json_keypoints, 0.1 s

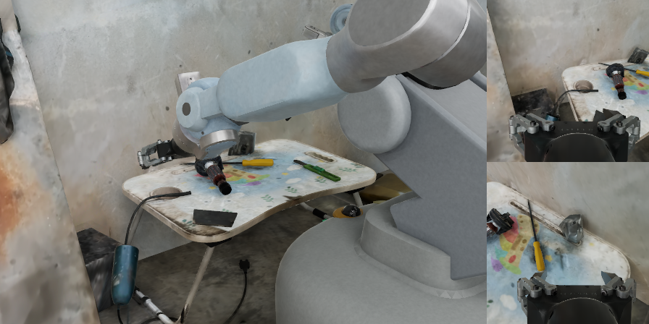R 510 -180 128, 39 27 -88, 56 -83 -1, 93. L 297 339 175, 78 -21 -59, -25 -97 0, 104. Camera -593 865 581, 73 -58 -37, -62 -78 0
{"right": {"points": [463.3, -212.5, 233.5, 478.8, -133.6, 128.1, 541.4, -227.3, 127.4]}, "left": {"points": [203.2, 363.2, 245.3, 281.3, 278.8, 174.7, 312.6, 398.3, 174.6]}}

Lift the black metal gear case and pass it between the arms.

{"right": {"points": [493.9, -198.6, 221.8, 507.2, -119.8, 116.4, 572.1, -210.2, 115.7]}}
